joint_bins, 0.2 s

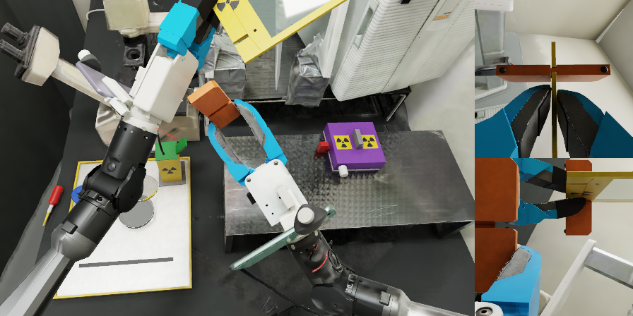R joints 59 53 -27 26 -58 81, 316 -41 439, 79 45 42, 30 -87 38, 41. L joints -32 86 -82 -4 -27 45, 444 -34 571, 71 -51 48, -32 37 87, 5. Camera -3 10 856, 50 -12 -86, -14 -99 6

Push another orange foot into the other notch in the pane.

125 134 114 130 134 123 0 128 128 128 128 128 128 0
